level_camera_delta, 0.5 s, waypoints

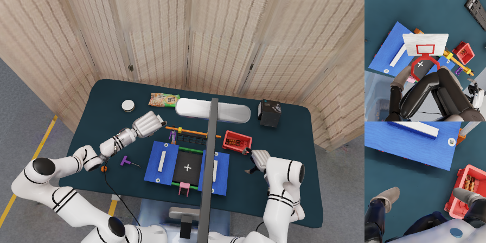R 328 1043 329, -39 91 13, -7 -17 98, 76, tips 13 81 137, 5 147 152, -8 77 94, -25 82 78, -43 75 77. L -94 898 433, 40 92 6, 80 -38 47, 51, tips 23 89 126, 44 131 144, 34 76 79, 51 74 70, 61 80 51. Camera 1205, 2 89 46, 100 -2 0

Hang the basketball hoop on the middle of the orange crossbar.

R501499501500500500504t500501499i500498500 L515505455534519511450t500500500i500500500
